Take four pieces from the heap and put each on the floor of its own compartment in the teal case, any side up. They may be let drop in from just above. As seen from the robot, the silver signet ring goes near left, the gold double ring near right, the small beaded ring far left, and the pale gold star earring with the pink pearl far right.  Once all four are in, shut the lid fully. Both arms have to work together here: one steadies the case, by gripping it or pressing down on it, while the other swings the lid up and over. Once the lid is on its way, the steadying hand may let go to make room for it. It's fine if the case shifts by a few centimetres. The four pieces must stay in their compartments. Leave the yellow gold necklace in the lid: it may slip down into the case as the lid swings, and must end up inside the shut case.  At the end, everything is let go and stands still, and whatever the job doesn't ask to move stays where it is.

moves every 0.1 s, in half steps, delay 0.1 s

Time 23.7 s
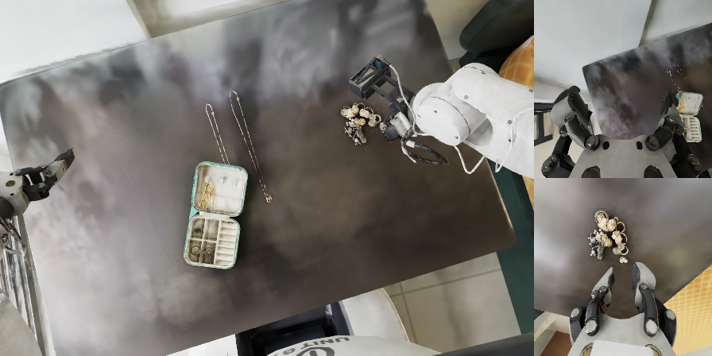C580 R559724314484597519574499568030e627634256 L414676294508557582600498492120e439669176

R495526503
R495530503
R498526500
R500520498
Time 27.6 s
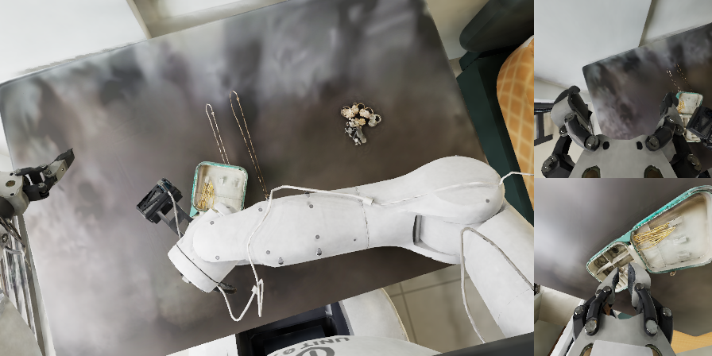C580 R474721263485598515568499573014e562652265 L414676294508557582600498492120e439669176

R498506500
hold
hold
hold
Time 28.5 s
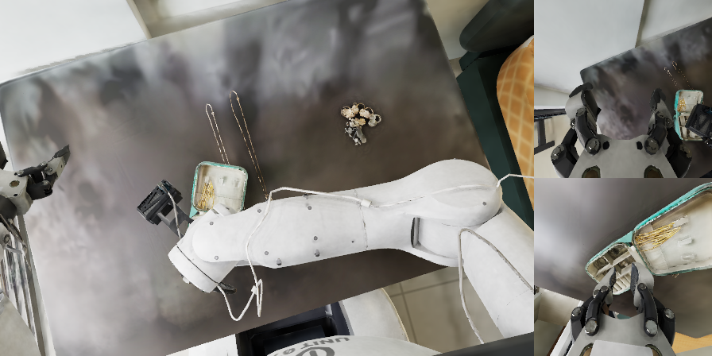C580 R474722263485598516568499573025e563653264 L417678295517554583598502478078e436668176

R499484485516494520500 L556576503509562514460
R498486477530490535500 L560584506511570516468e422468511
R504496460532488541500 L565584509513574515484e377438522
R505502456532488543500e593572425 L564588505513576517494
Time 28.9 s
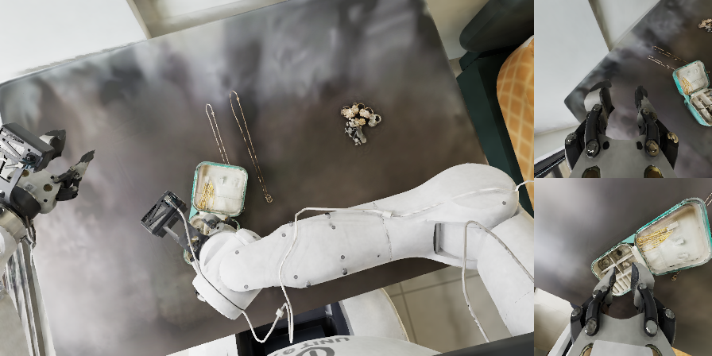C580 R473719261467589530565498576025e570657261 L428690297545549575580515442035e427664177

R506518458521492529500e569564420 L571594502513582519500e388418592
R509532463507498516500 L574602499514590521500e412420631
R503522486503500507500 L572608496516598524500e448426669
R505520497 L573612492517604526500e493436698
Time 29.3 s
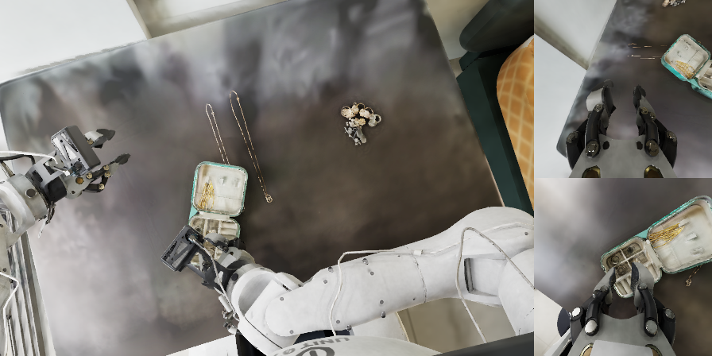C580 R473722255450576540562499579025e582667249 L441703300569547555548528417032e412654190

R500510502e510522461 L574608488519610528500e542442719
R502508500e511524453 L578600485518612530500e603446737
R505510495 L591576484511580525500e591472657
R505508495 L603556486503544517500e565498572
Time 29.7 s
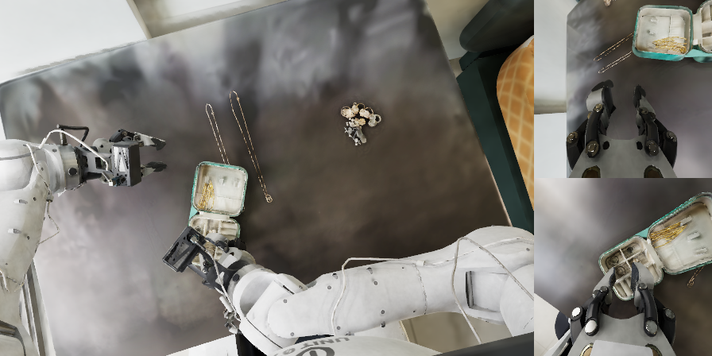C580 R473723255449575541562499579026e583670243 L456721298583552519494542410032e416648218

R505508495 L581530494499512506500
R505508495e507514467 L553516490
R505508495e508518459 L530506492
R505508495 L517502495
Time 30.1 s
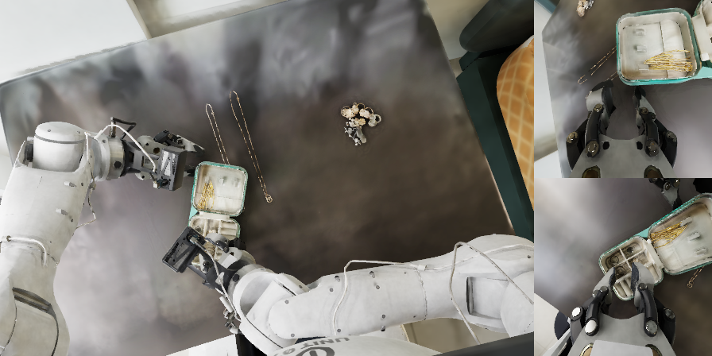C580 R473723255449575541561498579026e584671241 L471727297582557509480542411032e424648226

R505508497 L505502497
R505508495
R505508495
R505508495
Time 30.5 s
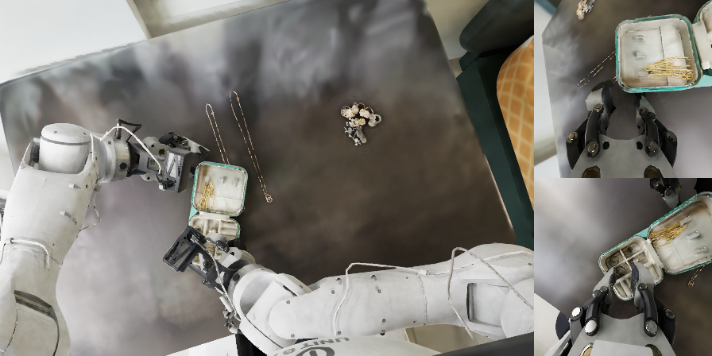C580 R473723255449575541562499579026e584672238 L472727296582557509481542411032e423649224

R505508495
R505508497
R505508497
R505508495
R505508495
R505508495
R505508495
R505508497
R505508497
R505508495 L505488497
R505508495 L507476493
R505508495 L509466494496498497500
R505508497e504510472 L509462494492494498500
R505508497e505512466 L508456489484494497500
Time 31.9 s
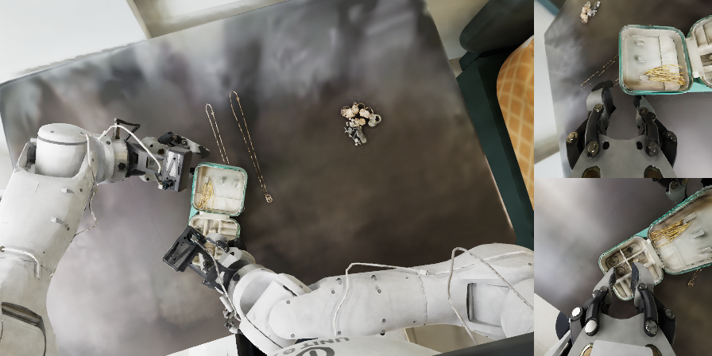C580 R473723255449575541562499579026e584673238 L473723296582557509483539410032e420649221

R505508495 L507452483479498494500
R505508495 L504454478475496493500
R505508495 L503456476475494495500
R505508497e503506476 L497466473474494497500e462460498
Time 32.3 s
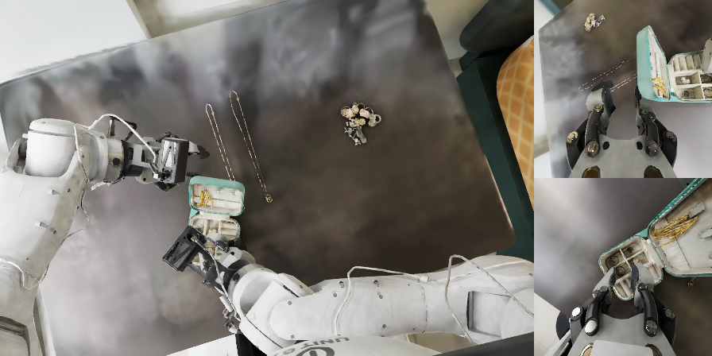C580 R473723255449575541562499578026e584674234 L474714292584555503488524404032e415647219

R505508497e504508472 L496476469476494497500e453438513
R513486496 L488490469479496504500
R523466497 L489494471481498504500
R559458500498500498500 L495494474485500503500
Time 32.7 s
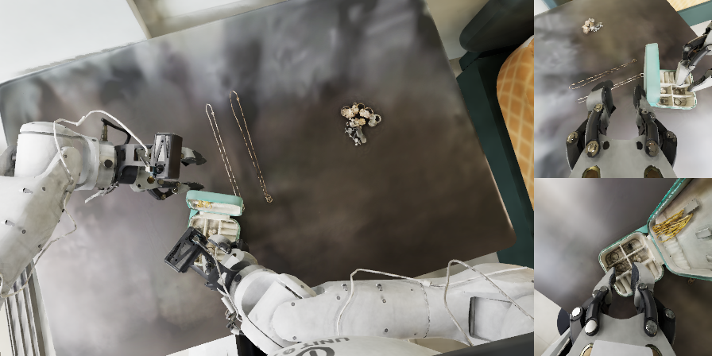C580 R475722254450577539562499579026e587674231 L474709286585552499494507400032e408638219

R589458504498500498500e585488484 L493494474489500506500
R609468506e601480473 L495494466493504507500
R609472504498502498500 L496492458498510508500
R607474503497500495500 L502496449502512509500
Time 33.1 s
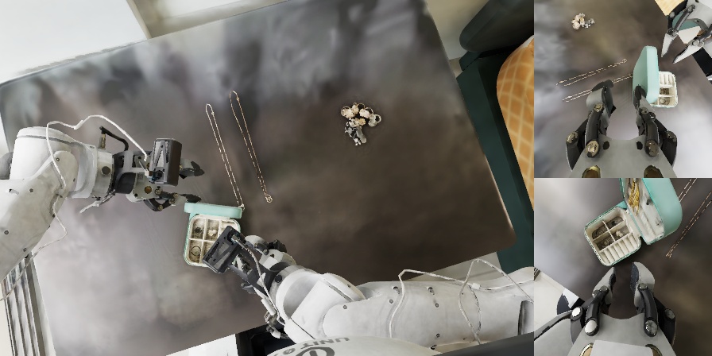C580 R493717253453580537561500579026e602671230 L473707280583555494493500400032e404631219

R603472504 L505498444502514511500e477462491
R575476505500500498500e572462478 L508508442502508513500e476462489
R548484504e545476478 L505516444501504515500
R519486508 L505522436502502513500
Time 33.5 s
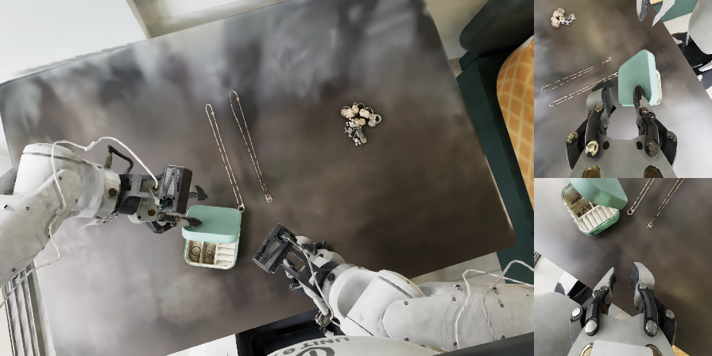C580 R512714252456583535561500579026e618663228 L473709268577563490487500401032e399626215

R504490509 L506526432502502509500
R496488509 L505528436499502506500e486486479
R496490507 L502526447499500506500e490486490
R496490507 L500522467
